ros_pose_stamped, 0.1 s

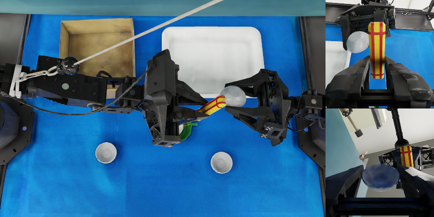R 32 -141 213, 10 99 1, -95 10 30, 53. L -8 -72 257, -1 -92 -39, -100 -2 7, 21. Camera -167 5 798, 28 0 -96, 2 -100 0
right_pose: {position: {x: 0.0319, y: -0.1412, z: 0.2130}, orientation: {x: -0.385, y: 0.590, z: 0.550, w: 0.448}}
right_gripper: {position: 0.0530}
left_pose: {position: {x: -0.0083, y: -0.0719, z: 0.2566}, orientation: {x: 0.608, y: -0.570, z: 0.374, w: 0.407}}
left_gripper: {position: 0.0208}

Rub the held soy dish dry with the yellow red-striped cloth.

right_pose: {position: {x: 0.0312, y: -0.1412, z: 0.2099}, orientation: {x: -0.270, y: 0.653, z: 0.621, w: 0.338}}
right_gripper: {position: 0.0121}
left_pose: {position: {x: -0.0279, y: -0.0489, z: 0.2468}, orientation: {x: 0.627, y: -0.590, z: 0.330, w: 0.387}}
left_gripper: {position: 0.0000}
